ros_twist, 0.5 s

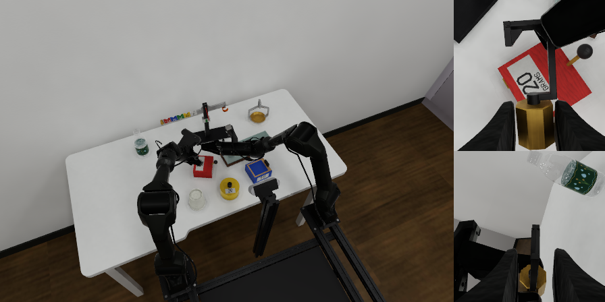R 394 35 174, 49 87 -11, 26 -27 -93, 21. L 382 88 165, 35 -46 -81, -85 -52 -7, 24. Camera -316 243 1181, 53 -23 -81, -40 -92 0

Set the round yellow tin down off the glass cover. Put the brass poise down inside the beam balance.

right_twist: {linear: {x: 0.002, y: 0.000, z: 0.000}, angular: {x: -0.01, y: -0.01, z: 0.01}}
right_gripper: {position: 0.000}
left_twist: {linear: {x: 0.001, y: 0.001, z: -0.001}, angular: {x: 0.00, y: 0.00, z: 0.01}}
left_gripper: {position: 0.014}
